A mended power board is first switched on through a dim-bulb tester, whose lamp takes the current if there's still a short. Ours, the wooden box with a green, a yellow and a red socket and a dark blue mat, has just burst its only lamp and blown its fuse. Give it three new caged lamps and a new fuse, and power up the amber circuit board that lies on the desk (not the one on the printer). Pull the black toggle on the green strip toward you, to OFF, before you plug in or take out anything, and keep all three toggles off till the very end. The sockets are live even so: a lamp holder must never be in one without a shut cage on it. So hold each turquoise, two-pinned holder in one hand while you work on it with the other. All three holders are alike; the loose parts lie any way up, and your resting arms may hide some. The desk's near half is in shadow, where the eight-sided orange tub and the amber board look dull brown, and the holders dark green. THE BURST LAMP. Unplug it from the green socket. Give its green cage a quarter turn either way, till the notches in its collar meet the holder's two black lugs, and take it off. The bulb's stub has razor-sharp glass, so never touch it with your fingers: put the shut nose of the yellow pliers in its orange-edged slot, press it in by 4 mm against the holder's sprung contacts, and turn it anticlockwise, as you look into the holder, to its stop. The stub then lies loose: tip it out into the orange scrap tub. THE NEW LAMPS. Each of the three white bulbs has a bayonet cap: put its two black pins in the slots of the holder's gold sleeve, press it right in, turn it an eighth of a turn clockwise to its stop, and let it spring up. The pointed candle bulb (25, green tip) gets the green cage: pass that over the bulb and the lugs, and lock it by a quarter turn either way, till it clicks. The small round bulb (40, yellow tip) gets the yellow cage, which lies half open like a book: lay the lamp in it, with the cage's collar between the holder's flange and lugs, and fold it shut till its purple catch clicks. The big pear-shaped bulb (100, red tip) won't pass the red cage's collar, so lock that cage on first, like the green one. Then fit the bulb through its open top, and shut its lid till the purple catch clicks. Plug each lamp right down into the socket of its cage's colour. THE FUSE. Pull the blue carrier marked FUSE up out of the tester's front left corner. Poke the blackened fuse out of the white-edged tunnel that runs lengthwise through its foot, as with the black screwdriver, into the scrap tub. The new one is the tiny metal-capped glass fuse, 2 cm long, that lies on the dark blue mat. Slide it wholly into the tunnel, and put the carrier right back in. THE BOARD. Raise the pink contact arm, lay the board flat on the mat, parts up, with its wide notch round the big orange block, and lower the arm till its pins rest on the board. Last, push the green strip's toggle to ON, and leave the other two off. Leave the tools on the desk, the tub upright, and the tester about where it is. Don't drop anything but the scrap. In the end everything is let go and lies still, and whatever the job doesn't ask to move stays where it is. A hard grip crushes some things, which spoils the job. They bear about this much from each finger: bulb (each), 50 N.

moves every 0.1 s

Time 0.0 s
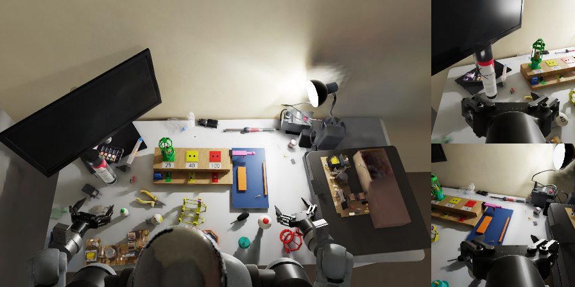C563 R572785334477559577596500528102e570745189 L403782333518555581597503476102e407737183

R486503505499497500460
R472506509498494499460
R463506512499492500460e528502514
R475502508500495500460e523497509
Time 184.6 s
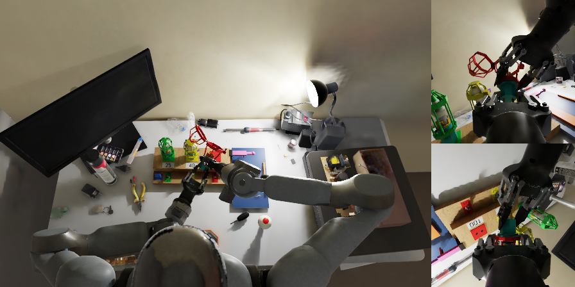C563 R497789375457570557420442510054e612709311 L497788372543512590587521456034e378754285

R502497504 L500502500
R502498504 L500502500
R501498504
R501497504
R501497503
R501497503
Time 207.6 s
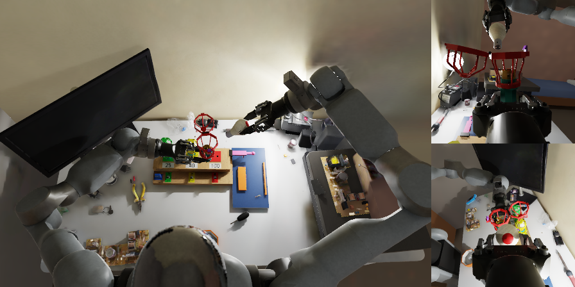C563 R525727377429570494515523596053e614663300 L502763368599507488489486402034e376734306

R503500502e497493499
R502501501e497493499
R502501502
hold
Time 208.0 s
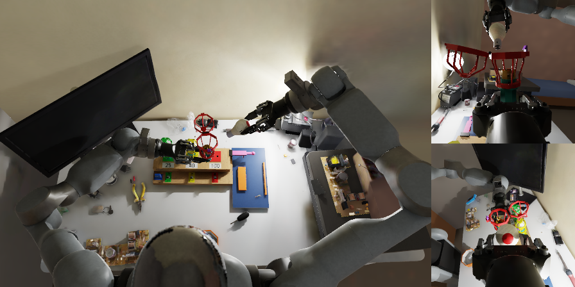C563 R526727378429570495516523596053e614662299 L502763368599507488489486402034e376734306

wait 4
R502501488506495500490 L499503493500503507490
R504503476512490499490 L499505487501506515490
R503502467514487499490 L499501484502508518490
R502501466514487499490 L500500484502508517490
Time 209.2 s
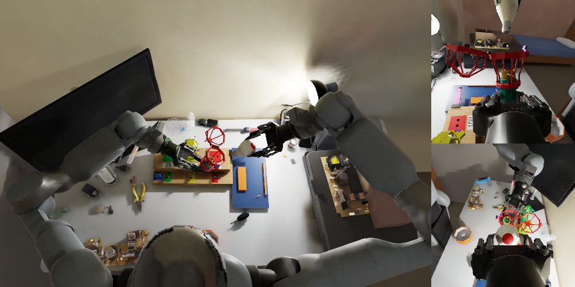C563 R529730358433574500486487598053e625669282 L499769358582550473480482404034e376721313

R497504478508492500490e511519484 L503500487501505510490
R494506488504496501490 L502499492501504508490
R491507495 L501502493501504507490
R492509497 L501500494501503505490
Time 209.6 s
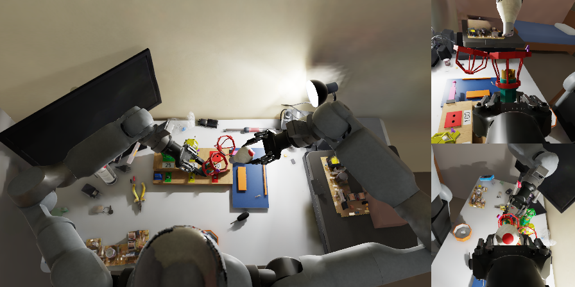C563 R527732354432574501481481596053e627673279 L499769355575559470477480405034e377718316

R494508497 L501500495501502504490
R495507497 L501501496501502504490e502486507
R495506497 L501500496500502504490e503484508
R495506498 L501500497501502504490
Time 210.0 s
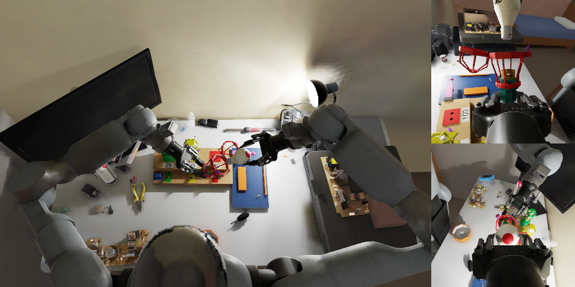C563 R525735354432574501481481596053e626673280 L499770353571563468476479405034e378713319

R495506498 L501500497501502503490
R496506497 L501500496500502503490
R497504497 L501500497
R499502498 Le501493502
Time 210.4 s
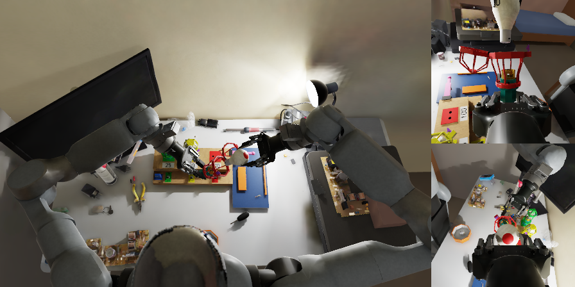C563 R524736354432574501481481596053e626673280 L499770352568565467475478406034e379712320

R499501499 Le500493501
hold
hold
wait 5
R493507501497497498490
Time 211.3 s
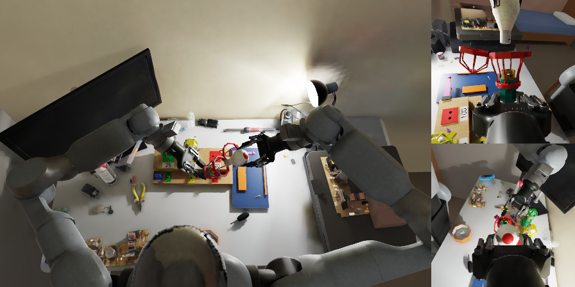C563 R523737354433574500480482596053e625672282 L499770352568566467475479406034e379710320

R488511502495495496490
R489512504495495496490
R494506504497498498490
R495505503497499498490
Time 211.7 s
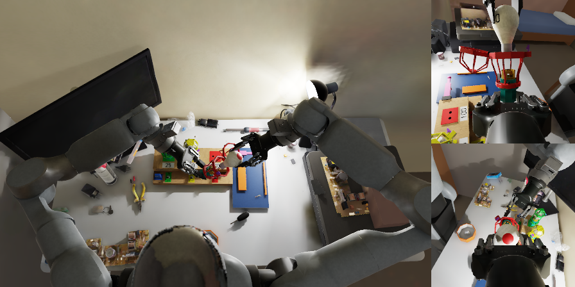C563 R519741354436576492474489596053e621667291 L499770352568566467475479406034e379710320

R495504503497498498490
R494505503498498498490
R495504504498498499490
R496503503498498499490
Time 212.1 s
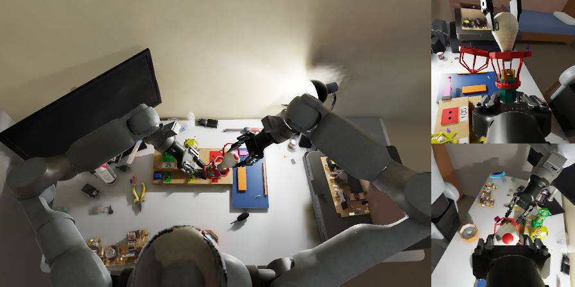C563 R517743355438577487471493596053e617665296 L499770352568566467475479406034e379710320

R497502503
R496502502499499499490
R496502502498499499490
R497501502
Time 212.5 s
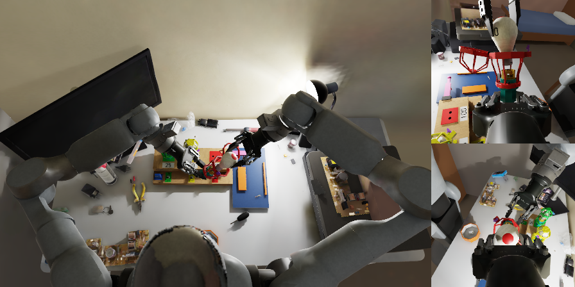C563 R516744355439578484470496595053e615665299 L499770352568566467475479406034e379710320

R499499502
R500498502
R500498502
R500498502
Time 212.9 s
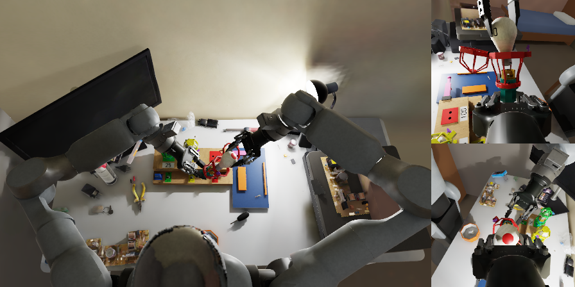C563 R515744355439578484470496595053e615664299 L499770352568566467475479406034e379710320

hold
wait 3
R499502499501498500490
R498503498502496501490
R497504498502496501490
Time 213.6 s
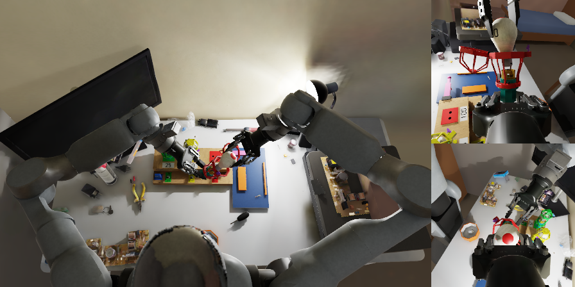C563 R515745355439577483467494594053e615665300 L499770352568566467475479406034e379710320

R497504498502496501490
R496505499502498501490
R496505500
R497503501
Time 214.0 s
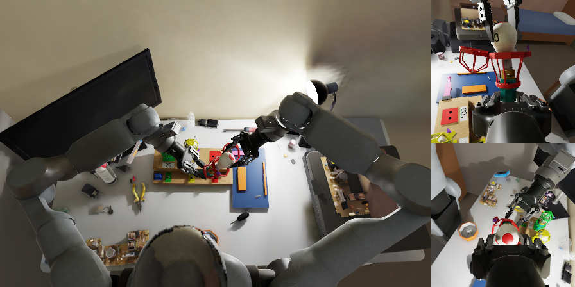C563 R514746355439577483465492593053e614665301 L499770352568566467475479406034e379710320

R497501503
R497501503
R498502502
R498503501
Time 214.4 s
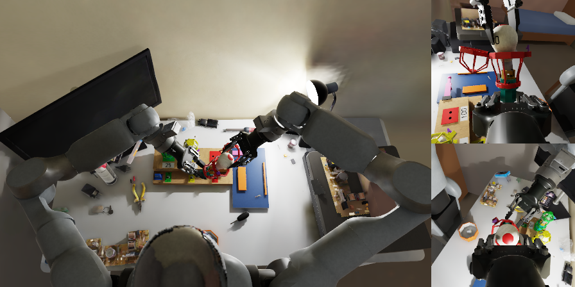C563 R513747355439577483464493593053e614665302 L499770352568566467475479405034e379710320

R497505501
R497505501
R498503501
hold
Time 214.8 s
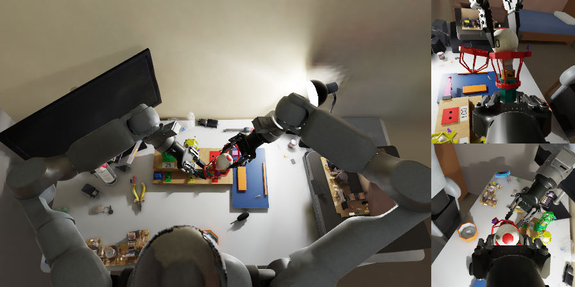C563 R512748355439577483464492593053e614666302 L499770352568566467475479405034e379710320

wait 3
R500501499504503502490
R501502496507506504490
R502502493508507506490
R503502493508507506490
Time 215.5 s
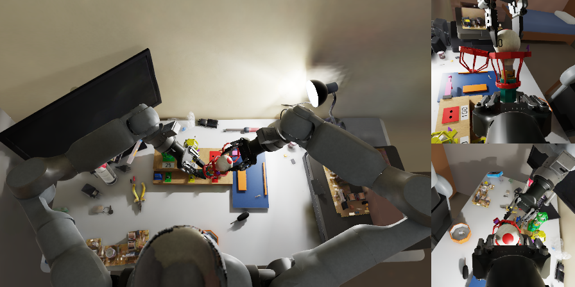C563 R512749354434575495472481594053e619669295 L499770352568566468476479405034e379710320

R499504495504505503490
R496506497
R494508498
R493509499
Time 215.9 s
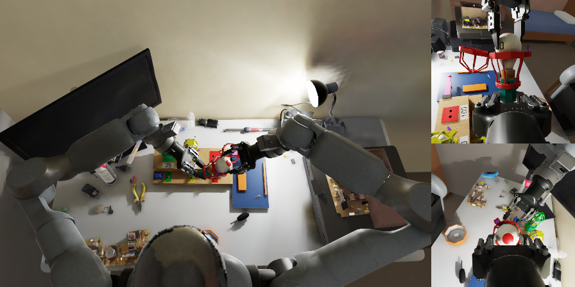C563 R511751353432574499475479594053e621671292 L498771352567566468476479405034e379710320

R495507499495505500490 L501498500
R498504499490511500490 L504496500
R499502499488514500490e503507498 L505494499
R499501498488514499490e504508498 L505494499
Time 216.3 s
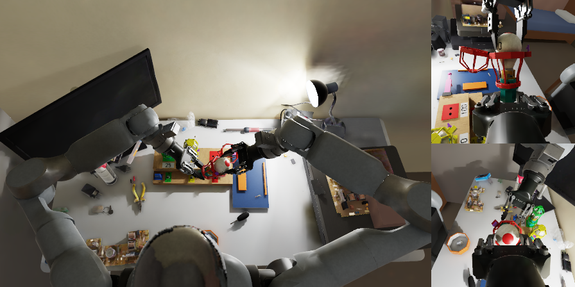C563 R510752353432574500491492599053e622672292 L497772352567567468476478405034e379710320

R499501498489513500490 L505494499
R499501498489513500490 L505494499
R499501497488514500490 L505494499
R498501497488513499490 L505494499
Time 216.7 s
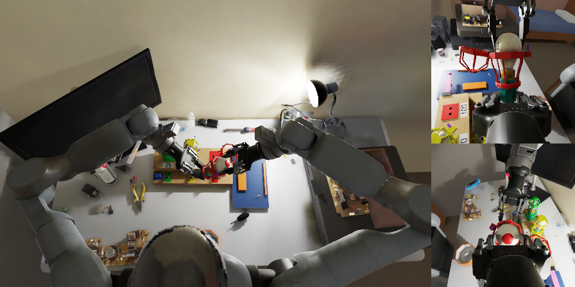C563 R510752354432574501511509599053e622674291 L497772352567567468476478405034e379710320

R498501497488513500490 L505494499
R498501497489513500490 L505494499
R499501497489513500490 L505494499
R498500497488512500490e497490500 L505494499
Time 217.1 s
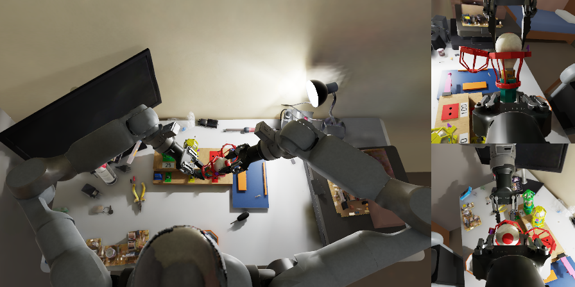C563 R510752354433574502528523593053e623674291 L497772352567567468476478405034e379710320

R498500497488513500490e495486501 L505494499
R499501497488513499490 L505494500
R502499497494506499490 L505494500
R505497497500499499490 L504495502
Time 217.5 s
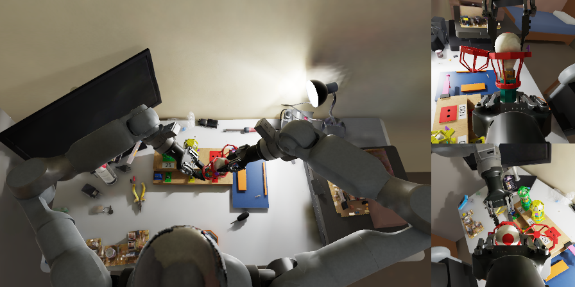C563 R510751353433574503542534584053e622670290 L498771351567566467475478406034e379710320

R506495498502496500490e496483496 L503496503
R507495498502497500490e494479495 L501498503
R508495498502497499490 L499500503
R507495498502497500490 L499501502
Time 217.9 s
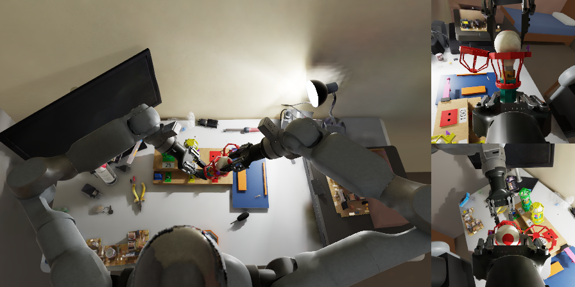C563 R512748353433574502538531587053e621665288 L500769351568565467474479406034e380710320

R505498498 L497503502
R503500499e496491499 L497504502
R502501500e495490501 L496505503
R502501500 L496505503
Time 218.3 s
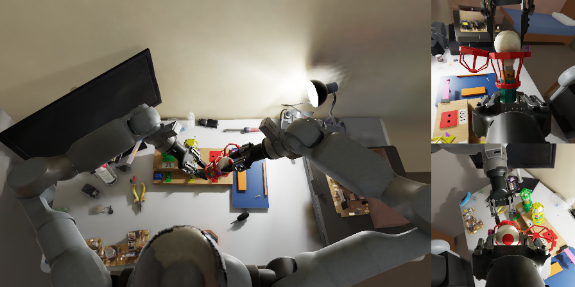C563 R512748353433574502537531588053e620663288 L500769351568565467474479406034e380710320

R502500500 L496504502
R502500499 L496504502
R502500500 L496504502
R502500499 L496504502
R500503499500498500490 L496504502
R498505499502497500490 L496504502
R499504499501498500519e494491504 L497504502
